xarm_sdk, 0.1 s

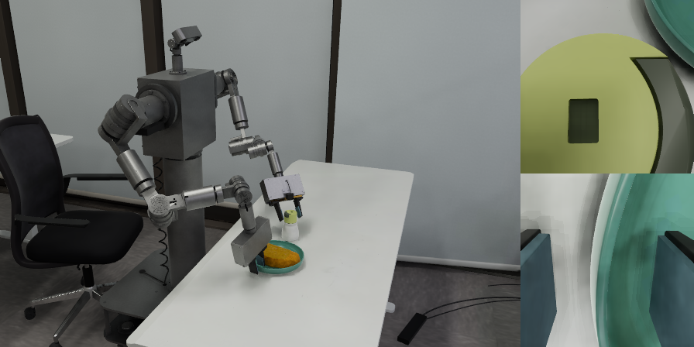R 443 -327 28, 6 24 -97, 25 94 25, 32. L 470 -50 94, 45 -46 -77, -70 -71 1, 69. Camera 951 -1673 877, -33 88 -34, 94 35 0
right.set_servo_cartesian([443.0, -327.3, 27.8, 165.5, -0.1, 165.1])
right.set_gripper_position(329)
left.set_servo_cartesian([470.4, -50.4, 94.0, 179.0, -39.7, -44.0])
left.set_gripper_position(719)

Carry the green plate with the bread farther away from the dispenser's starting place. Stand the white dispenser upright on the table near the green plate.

right.set_servo_cartesian([441.9, -333.3, 48.5, 165.4, -0.1, 164.8])
right.set_gripper_position(331)
left.set_servo_cartesian([464.5, -44.5, 114.7, 179.2, -39.8, -44.2])
left.set_gripper_position(729)
